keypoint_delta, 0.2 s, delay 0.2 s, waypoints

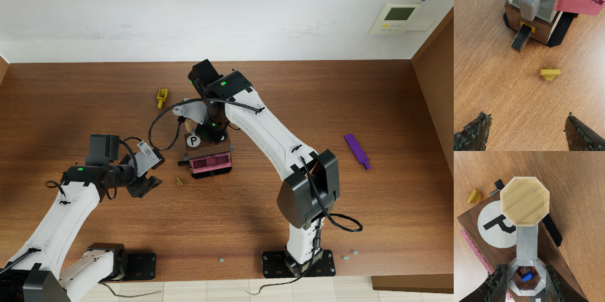R -44 682 372, -25 96 10, 33 -1 94, 28. L -201 764 284, 45 82 35, 61 -1 -79, 57. Camera 878, 1 90 43, 100 -2 0

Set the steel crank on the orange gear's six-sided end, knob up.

R497511504512500521493501469 L500501499497500504503499497
